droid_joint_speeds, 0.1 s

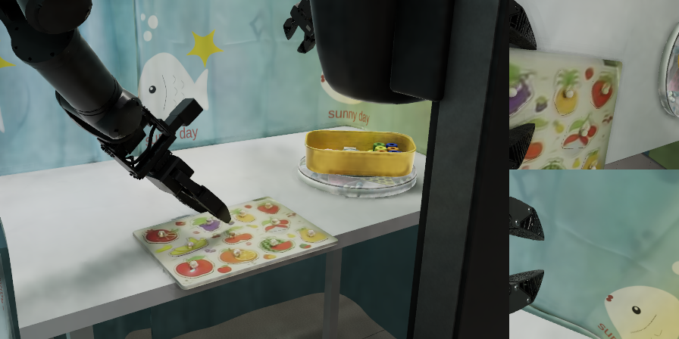R joints -23 -20 29 -112 -79 -16 -78, 593 -217 273, 79 -24 -57, -62 -36 -70, 37. L joints -20 77 -67 -108 26 4 -41, 215 213 9, -13 -65 -75, -98 -3 19, 87. Camera -656 650 465, 81 -48 -34, -51 -86 0

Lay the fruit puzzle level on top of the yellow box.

[0.00, 0.00, 0.00, 0.00, 0.00, 0.00, 0.00, 0.59, 0.04, 0.05, -0.02, -0.05, 0.00, -0.02, 0.06, 0.06]
